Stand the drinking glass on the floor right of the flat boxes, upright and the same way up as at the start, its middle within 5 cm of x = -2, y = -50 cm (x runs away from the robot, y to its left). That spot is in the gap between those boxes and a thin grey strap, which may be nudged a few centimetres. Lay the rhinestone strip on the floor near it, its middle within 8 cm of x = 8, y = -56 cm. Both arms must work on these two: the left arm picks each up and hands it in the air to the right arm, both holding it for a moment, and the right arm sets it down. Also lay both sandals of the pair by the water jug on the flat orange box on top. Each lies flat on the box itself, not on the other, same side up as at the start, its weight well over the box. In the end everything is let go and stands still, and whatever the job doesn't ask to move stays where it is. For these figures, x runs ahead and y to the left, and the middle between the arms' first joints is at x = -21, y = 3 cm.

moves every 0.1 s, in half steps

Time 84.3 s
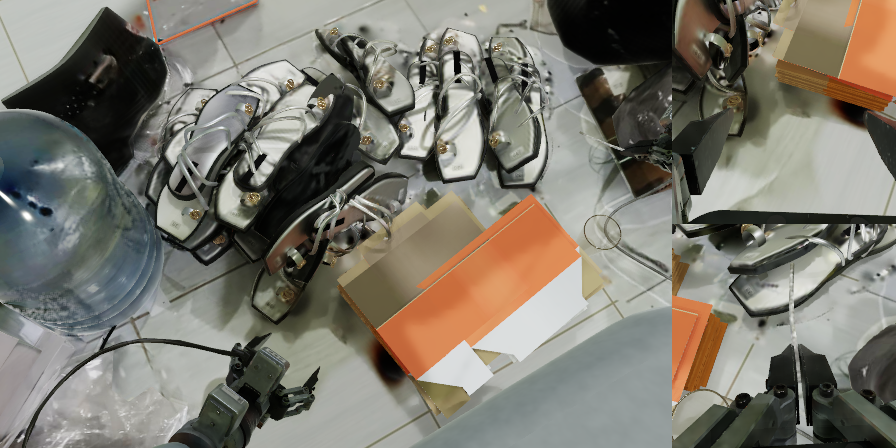C571 R621754371451581533555500583004e651617298 L488743284540569560584500445085e504691162

R510502499
R503502495
R502502496
R502502496
R503502495
R502502496
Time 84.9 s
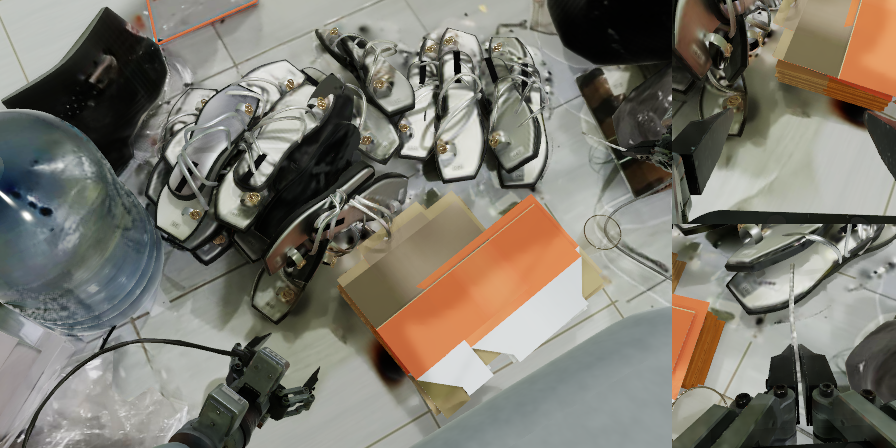C571 R621754371451581533556500583004e651617299 L488743284540569560584500445085e504691162

hold
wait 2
R504510502e498512504
R507536508e492540510
R512572516e483576518
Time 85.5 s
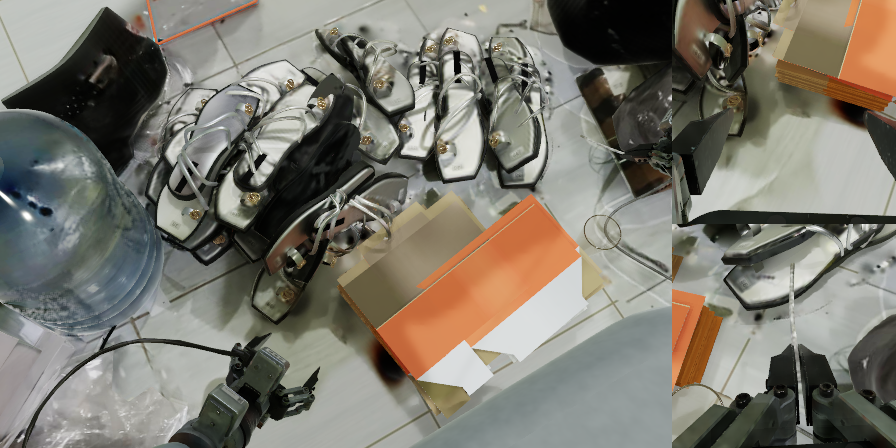C571 R622760371451581533556500583004e649623300 L488743284540569560584500445085e504691162

R514598519e474604522
R516616516500502500497e463622518
R515620510e454628513
R512618500e447622505
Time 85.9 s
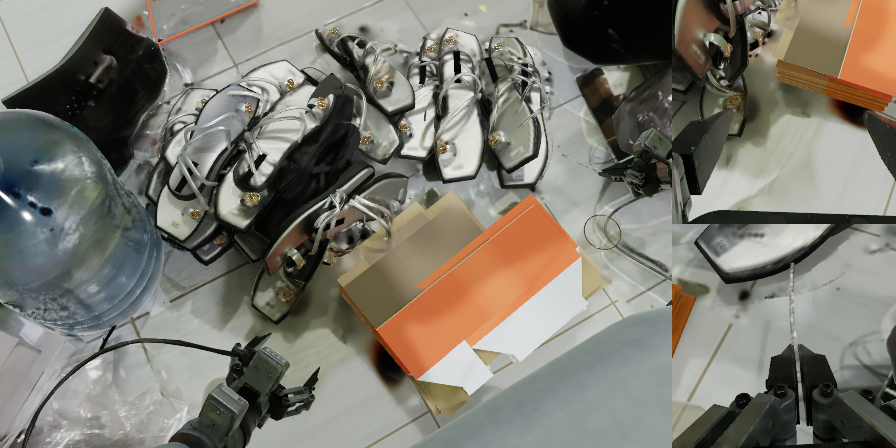C571 R621783373449580532556502583004e642646303 L488743284540569560584500445085e504691162

R510600494e448604499
R509578489500500496497e455580496
R508546493e471548495
R509518500e489518499
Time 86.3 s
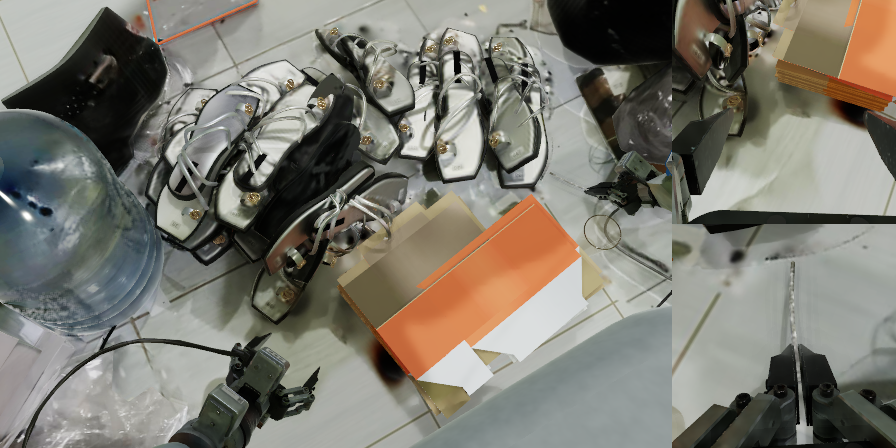C571 R621796370450581532555501583004e634660303 L488743284540569560584500445085e504691162

R510504503
R504502500
hold
hold
hold
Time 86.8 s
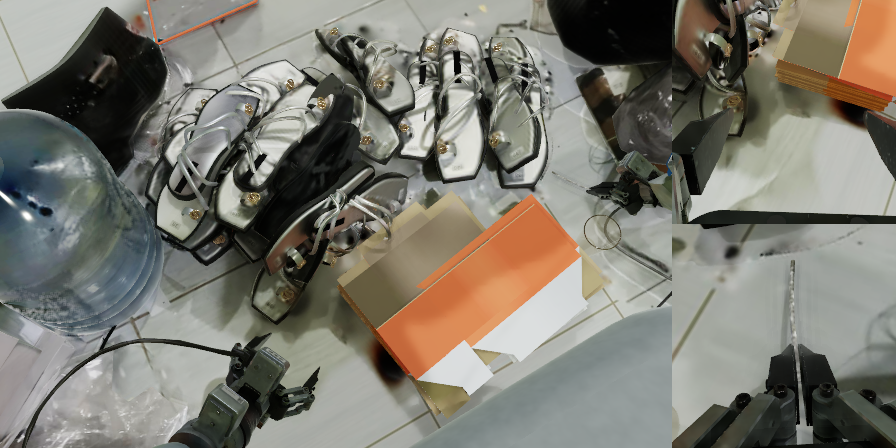C571 R621797371451581532556501583004e634661302 L488743284540569560584500445085e504691162

R500502500501500498519
R500502500501500498519
R496500498499498502514
hold
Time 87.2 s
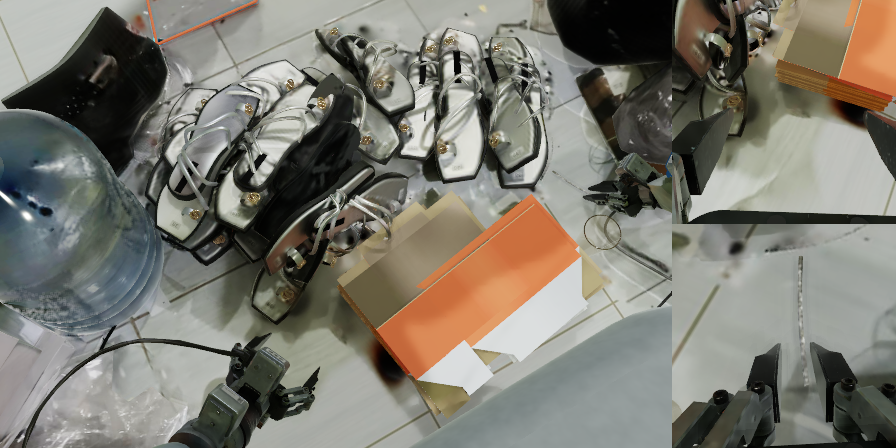C571 R621797370451581531555501584021e634661302 L488743284540569560584500445085e504691162

R502498508
R500496504
hold
R500452500
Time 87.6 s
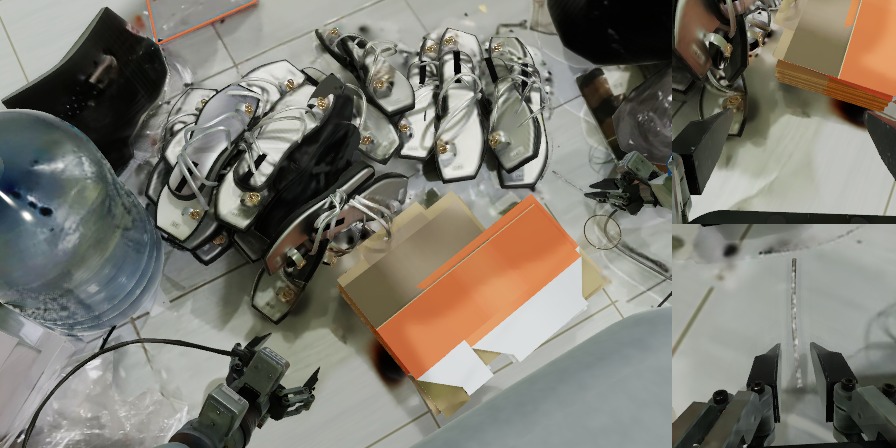C571 R622795371451581532555500583021e635658303 L488743284540569560584500445085e504691162

R500406500
R502382501
R482388490
R480438487
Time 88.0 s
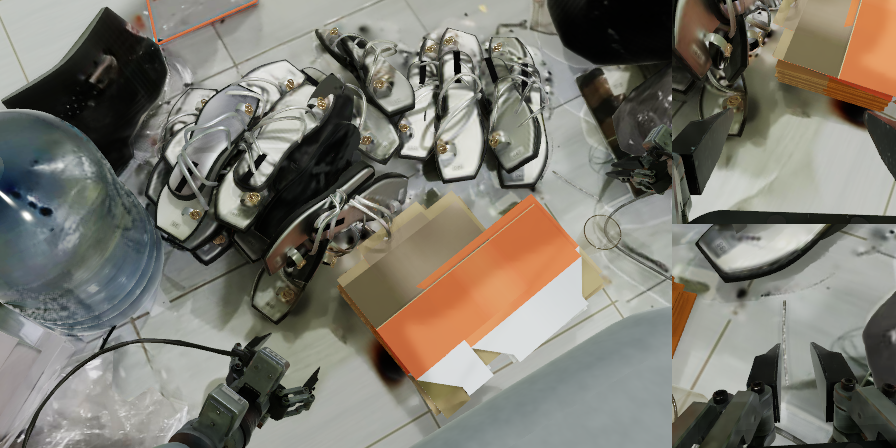C571 R624774372452581533556499583021e646637302 L488743284540569560584500445085e504691162

R484484491
R487506491
R497504494
R500502496
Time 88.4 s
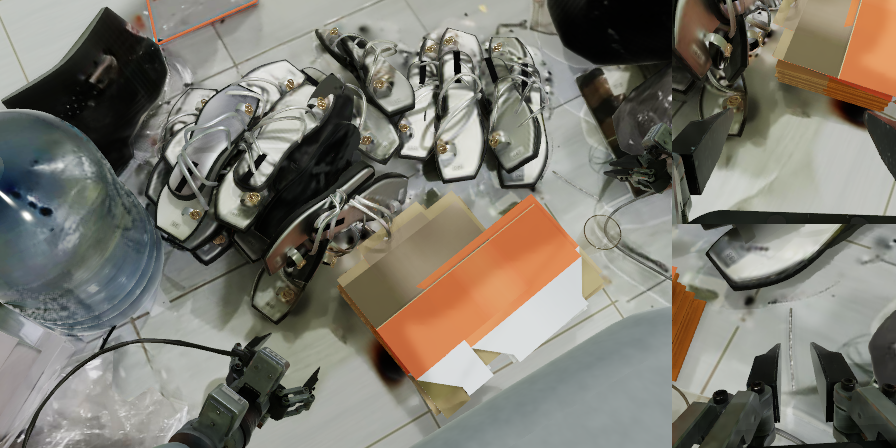C571 R622773371451581532555500583021e646635302 L488743284540569560584500445085e504692163

R500502496
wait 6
L506498510503502499500e495504504
L521490537507504492500e486514517
L542476573513506484500e470526538
L561464604518508480500e457536558
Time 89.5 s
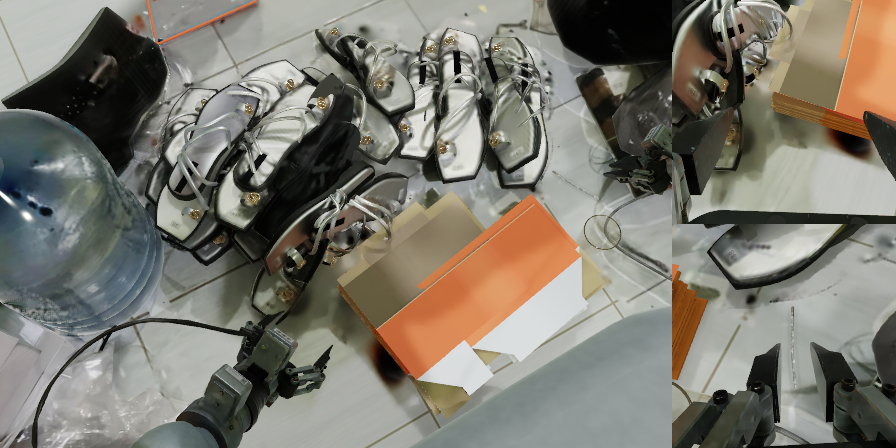C571 R622773371451581532555501583021e646635302 L494739294547561564582497443085e500695168

L579456621519514474500e442542576
L593446629518518471500e430544594
L598446629514520474500e420538609
L604448619509524475500e414530619
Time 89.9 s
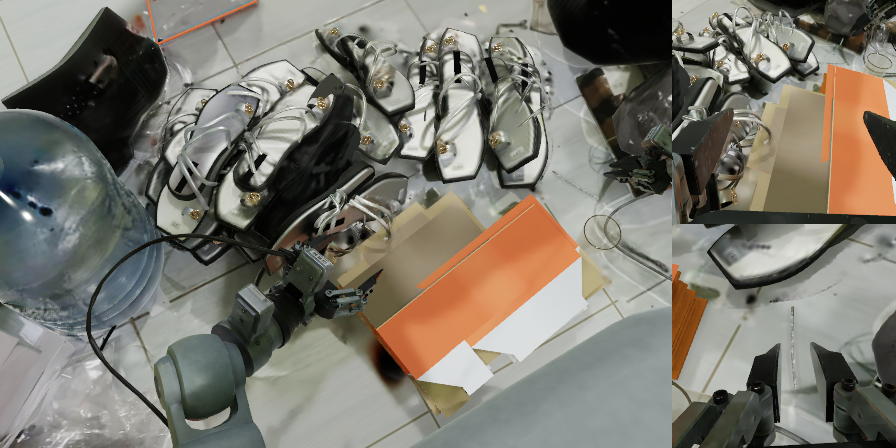C571 R622773371451581532555501583021e646635302 L514726320566541563572487432085e486702186

L599458607503526479500e407518627
L586472593495526484500e405504631
L569490579489522491500e406488629
L547506569485518499500e409474619
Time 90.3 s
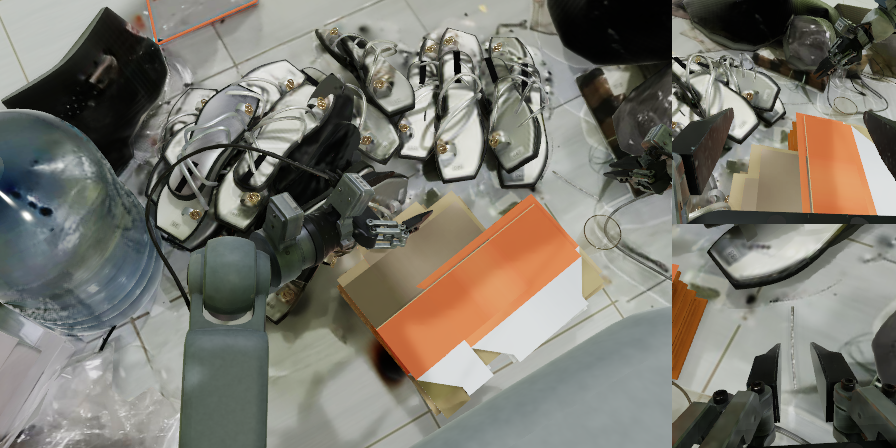C571 R622773371451581532555501583021e646635302 L531719338580534549558476422085e468703212

L527520558483516502500e416464611
L505530553482510508500e424458600
L486536547483506511500e436456583
L476530539485502510500e447458567
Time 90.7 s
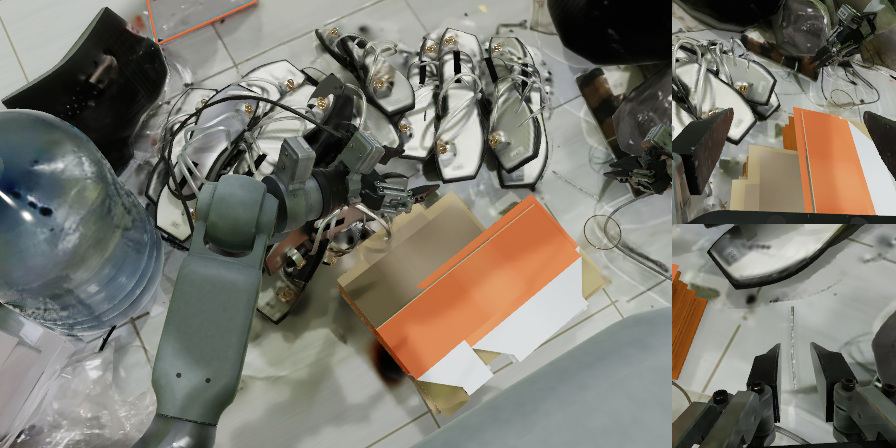C571 R622773371451581532555501583021e646635302 L533723348582541539554468422085e454695230

L471528532488500509500e462466548
L480518519493500508500e477478529
L491508509e490490510
L496504503
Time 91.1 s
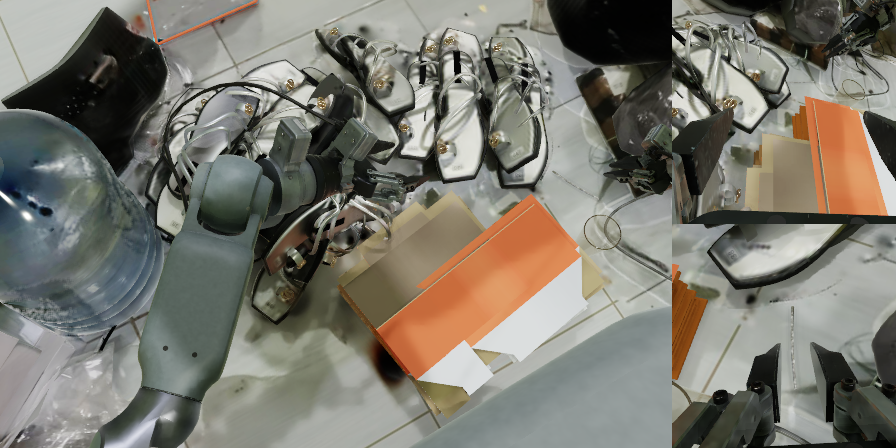C571 R622773371451581532555501583021e646635302 L531726351580546537555467423085e449691236

L496502500
L495502502
hold
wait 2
L502498501e498498504
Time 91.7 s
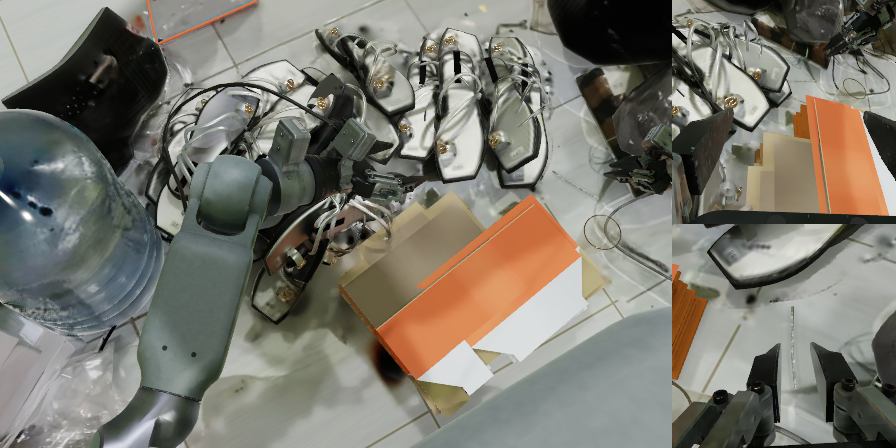C571 R622773371451581532555501583021e646635302 L530726351580546538555467423085e449691237

L511492504502502501500e493492512
L525484505504506502500e487482525
L536476506503510504500e480472537
L539476503502512505500e475462546
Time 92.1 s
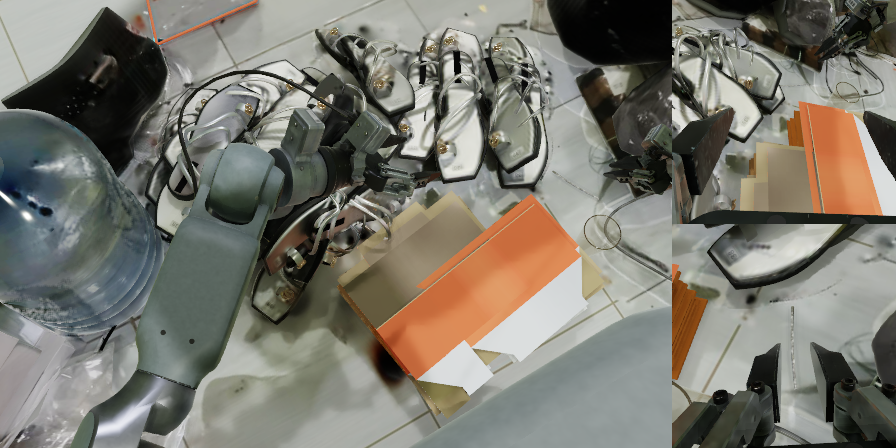C571 R622773371451581532555501583021e646635302 L536722352581547534552468420085e446686242

L541480504502512508500e471452553
L541488500501512510500e468442558
L531498497499512513500e466432561
L515510497497510519500e465420563
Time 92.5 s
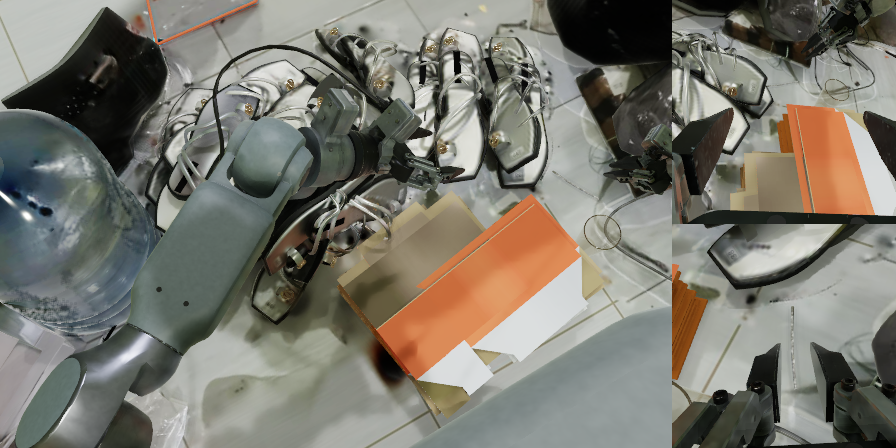C571 R622773371451581532555501583021e646635302 L543720352581552528547471417085e439674253

L496524500495508522500e465410563
L472536501494504527500e467402560
L446546507493498530500e470394554
L418548512491494534500e473388549
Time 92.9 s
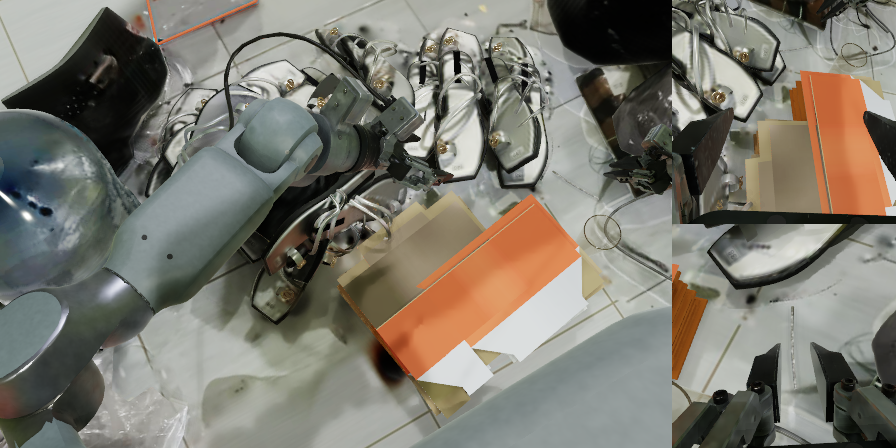C571 R622773371451581532555501583021e646635302 L537727353570567524552474418085e432654264

L385550523491488536500e477384542
L358544529494484540500e482382533
L335536535496480541500e487382525
L317520538497476539500e490384518
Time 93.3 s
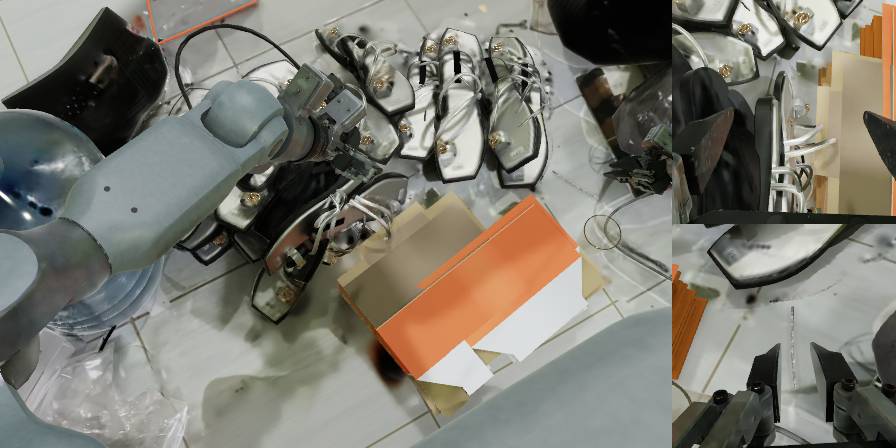C571 R622773371451581532555501583021e646635302 L508735359547584528568486428085e429630271

L302504540499472538500e492388510
L299488538501470535500e496396503
L304474533502472533500e501406498
L313464529503472531500e503416495
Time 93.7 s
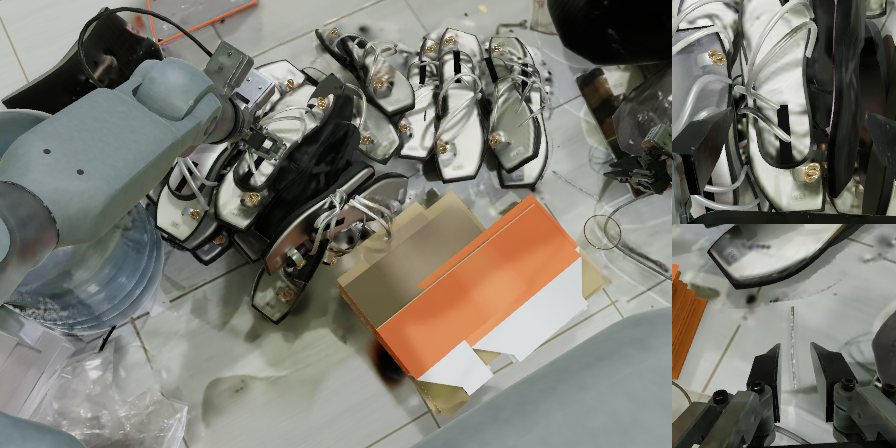C571 R622773371451581532555501583021e646635302 L464731367515592536585506447085e428609271

L337456522504474525500e504428493
L369458515505480521500e504442493
L404466509503486515500e504460493
L444480506502492508500e502478496
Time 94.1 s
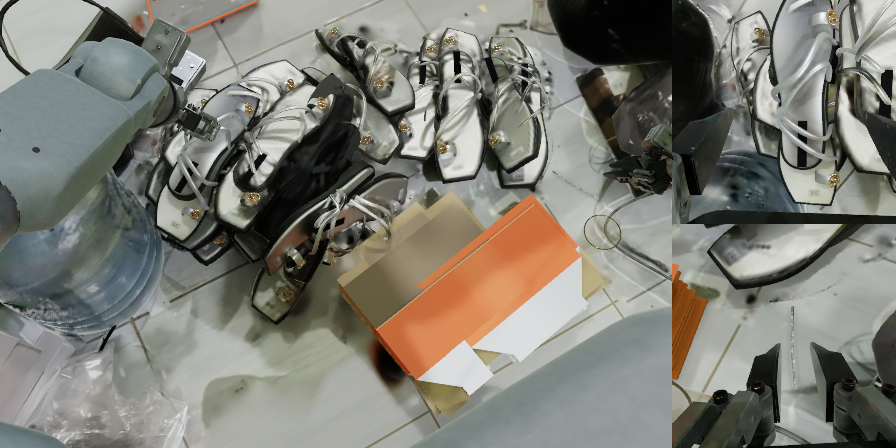C571 R622773371451581532555501583021e646635302 L444725369502592539589516457085e429600270

L478492502e501492498
L496500500
hold
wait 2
L493548496e501528507
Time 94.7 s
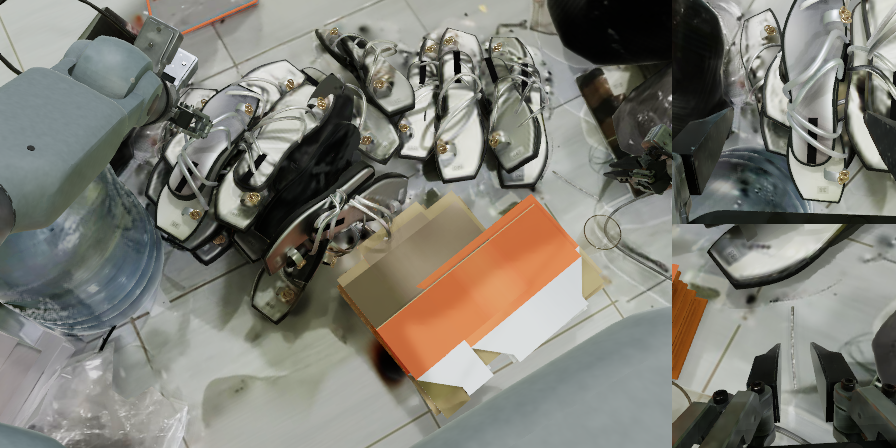C571 R622773371451581532555501583021e646635302 L442725370501592540589517458085e429602270

L478652481503500499500e503596520
L472736451504500497500e508650523
L484712434e511632513
L492600464e507564504
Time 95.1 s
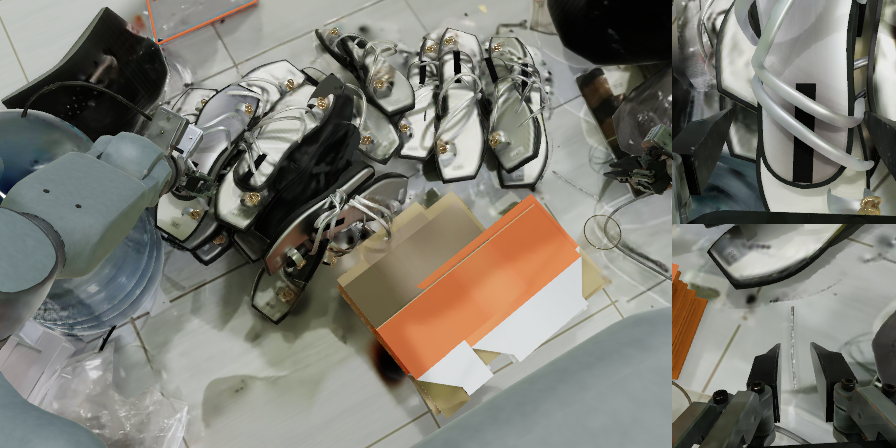C571 R622773371451581532555501583021e646635302 L439761361503591541589516458085e430622273

L495514504
L498492512
L502498505
L503498504
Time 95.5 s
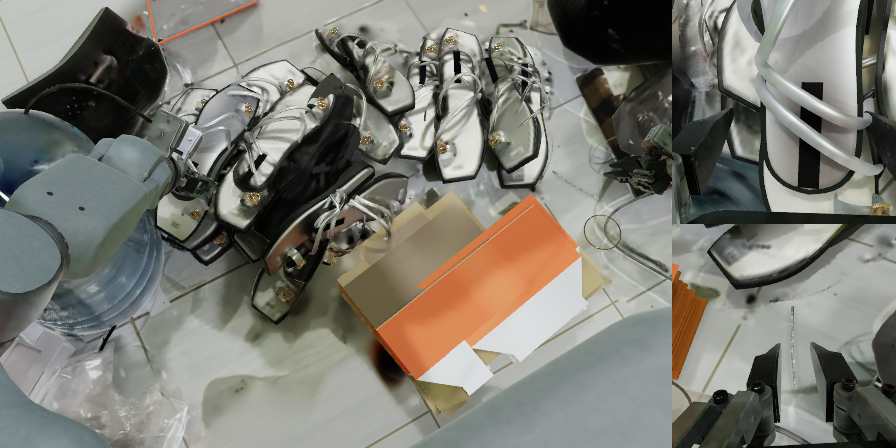C571 R622773371451581532555501583021e646635302 L438762362502591542589517458085e430623273

L504498502
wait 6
L500498500
L500496500
L500496500502500501460
L500498500502500501460e490506492
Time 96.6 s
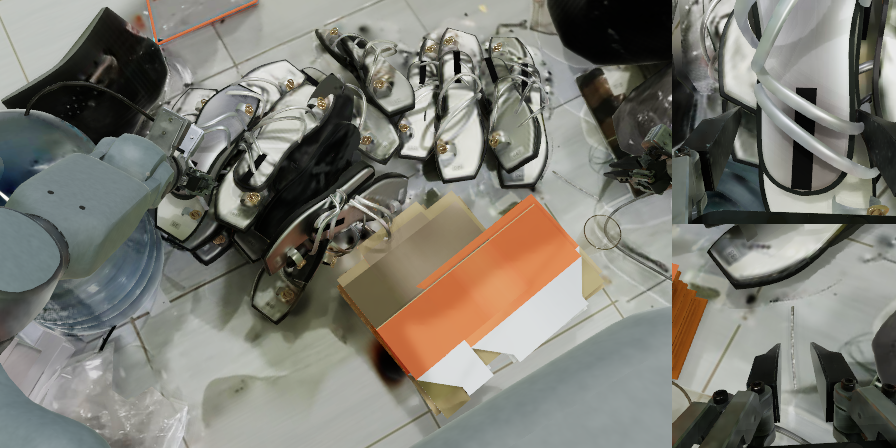C571 R622773371451581532555501583021e646635302 L439761362502591542589518458070e430623273

L499502497500500500467e490506492
L497502496498498499476
L497502496498500499476
L497504496500500500476
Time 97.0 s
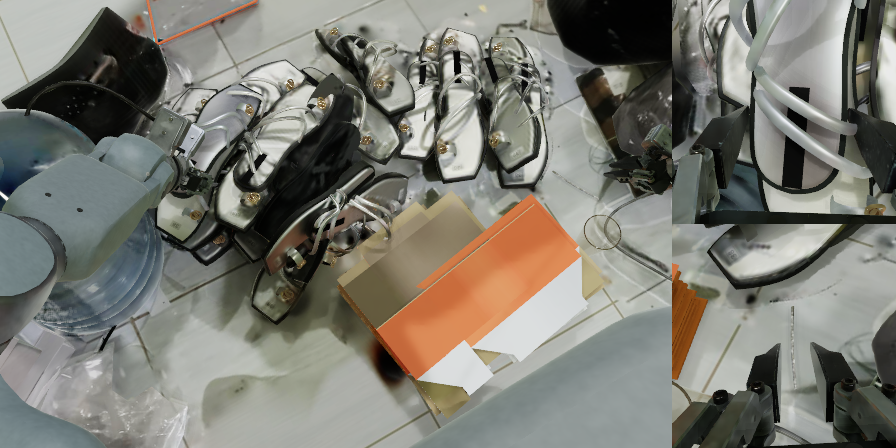C571 R622773371451581532555501583021e646635302 L439761362502591542589518458066e430623273

L515478522
L538454546
L549432564
L541426562e510484508
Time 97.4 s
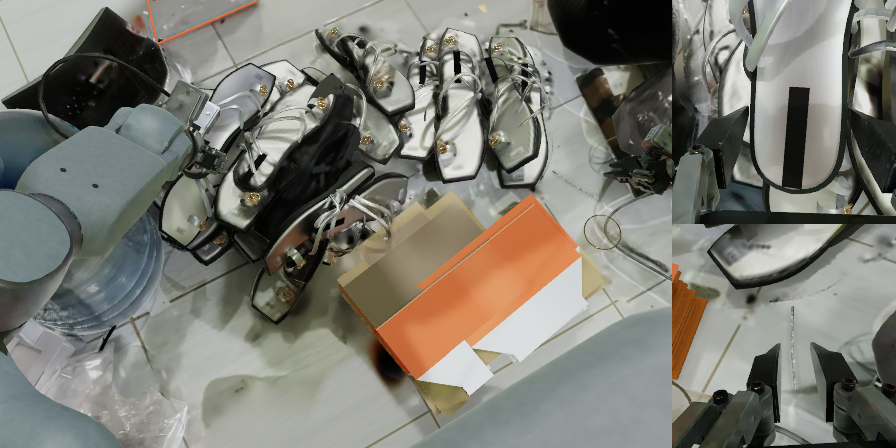C571 R622773371451581532555501583021e646635302 L446752370502591542589518457066e433619275

L520416534e487468491
L515404515
L526410489
L545422472
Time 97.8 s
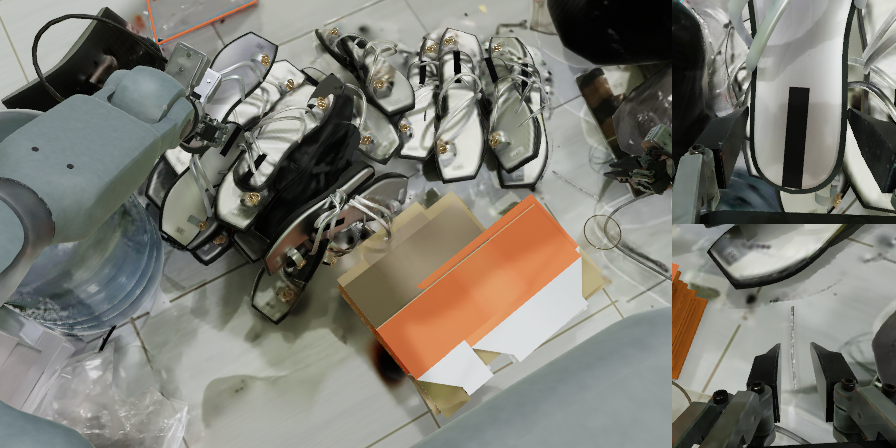C571 R622773371451581532555501583021e646635302 L449735371501590543589519459066e429610272

L539460476
L518486492
hold
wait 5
L516500495e502500501
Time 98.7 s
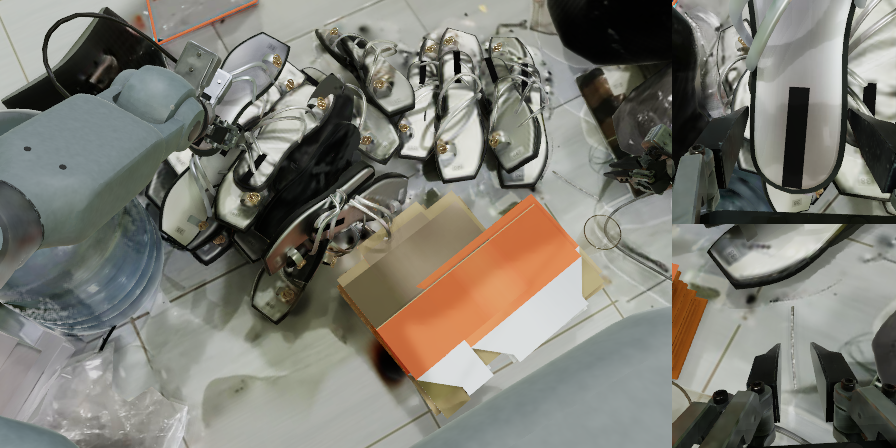C571 R622773371451581532555501583021e646635302 L453732369502590543589518458066e429606271

L562508482499504497490e506502506
L626520458499510493490e510506510
L683524429499516490490e516512516
L717524396496520486490e520514518
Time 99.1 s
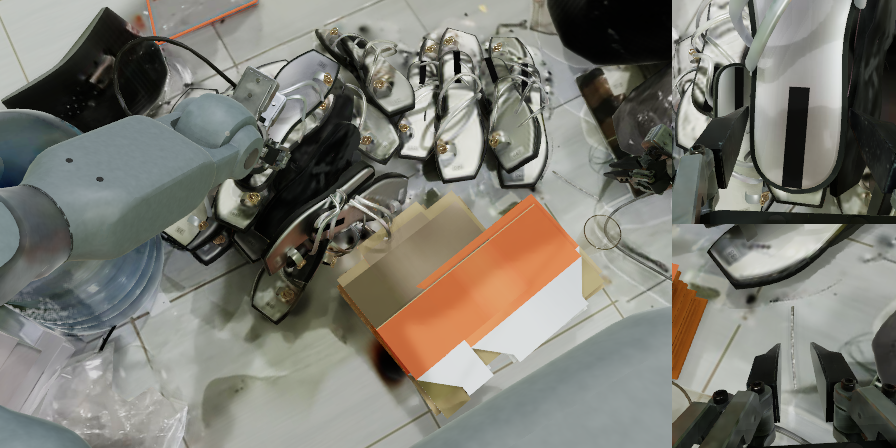C571 R622773371451581532555501583021e646635302 L478734360507590543587515453066e431607273

L727510369496522486490e522514519
L718496348496522486490e523516517
L699482333495520488490e523516517
L665474333494520490490e521516516
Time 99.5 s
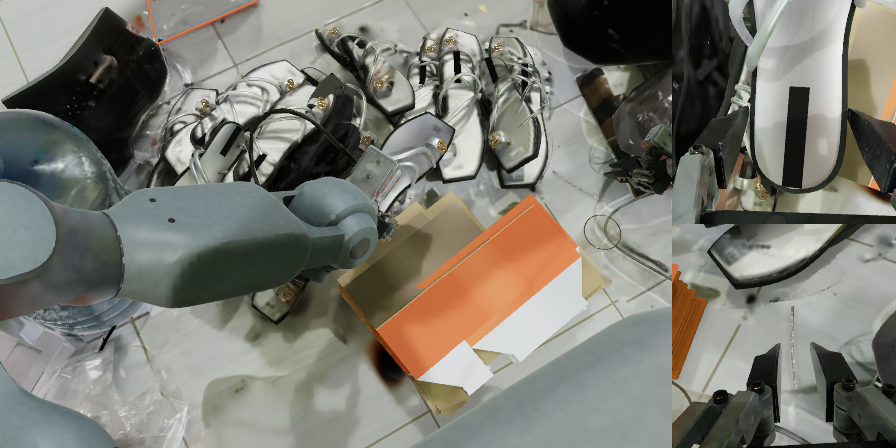C571 R622773371451581532555501583021e646635302 L517732331519590540581509442066e435610276

L631470349495518493490e518514512
L591472381497514494490e515512510
L557480422498510495490e510506508
L521494466e505504503
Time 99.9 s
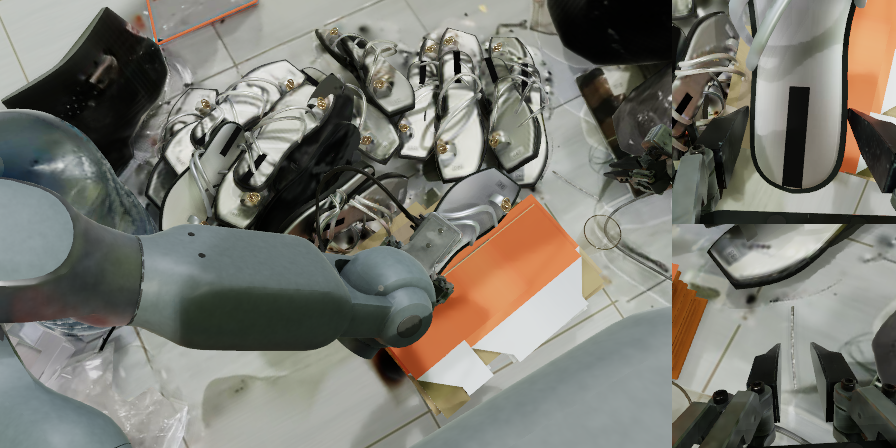C571 R622773371451581532555501583021e646635302 L532728311524590537577505436066e437611278

L509500489
L505500498
L505500498
L504502497
L504502497
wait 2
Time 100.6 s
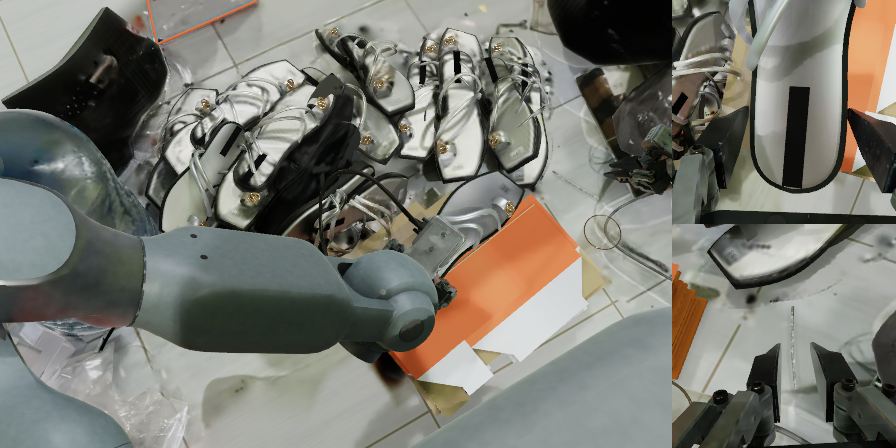C571 R622773371451581532555501583021e646635302 L533728311525590537576505436066e437613278

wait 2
L502506501e502510501
L509522500e499536502
L518546501499500497490e496572498
L527568497500500496490e496606491
